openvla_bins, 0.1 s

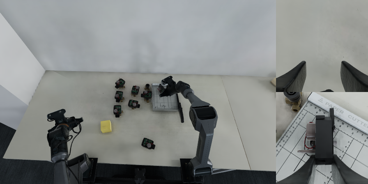R 194 -1 1067, -28 13 95, 86 -41 30, 20. L -375 159 810, -26 -8 96, 92 -34 22, 45. Camera 937, 0 -54 -84

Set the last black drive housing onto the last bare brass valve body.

130 123 121 128 128 128 16 128 128 128 128 128 128 117
